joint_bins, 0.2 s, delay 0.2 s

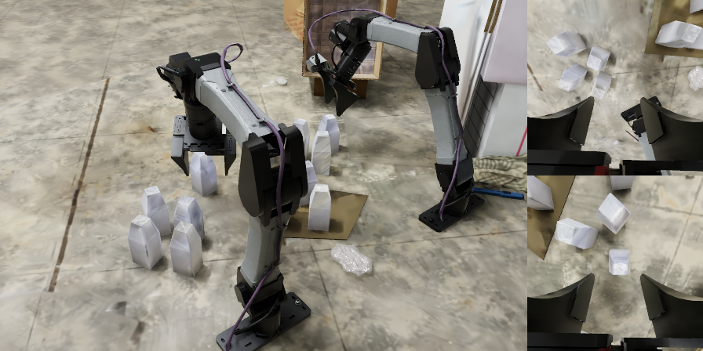R joints -1 116 111 -74 -33 -68, 416 -249 160, 17 54 -83, 95 -33 -2, 78. L joints -4 80 92 -83 11 30, 253 277 243, 31 -21 -93, -58 -81 -1, 78. Camera -499 677 836, 65 -48 -59, -59 -81 0

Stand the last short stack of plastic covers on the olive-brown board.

128 130 109 149 128 127 231 128 128 128 128 128 128 231
